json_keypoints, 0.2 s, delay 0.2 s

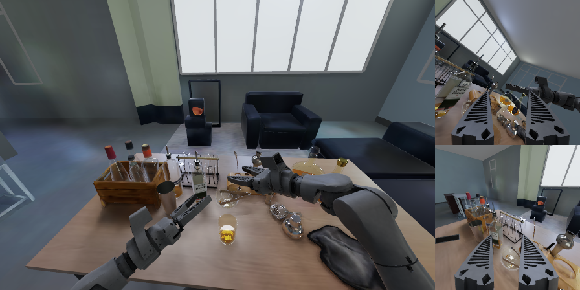R 388 -62 268, 70 59 -40, 65 -76 0, 79. L 268 81 264, 69 -71 14, -63 -49 60, 103. Base. Camera -117 23 696, 87 -1 -50, -2 -100 -1
{"right": {"points": [303.9, -133.6, 315.6, 355.8, -24.4, 268.3, 420.1, -100.2, 268.1]}, "left": {"points": [185.0, 166.1, 246.6, 229.2, 50.8, 300.7, 306.5, 111.3, 226.7]}, "base": [0.0, 0.0, 0.000]}

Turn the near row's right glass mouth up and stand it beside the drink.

{"right": {"points": [304.0, -133.4, 315.7, 355.6, -23.7, 268.3, 420.6, -100.6, 268.3]}, "left": {"points": [185.0, 166.1, 246.6, 228.8, 50.5, 301.1, 306.9, 111.6, 226.2]}, "base": [19.7, 0.1, 0.004]}
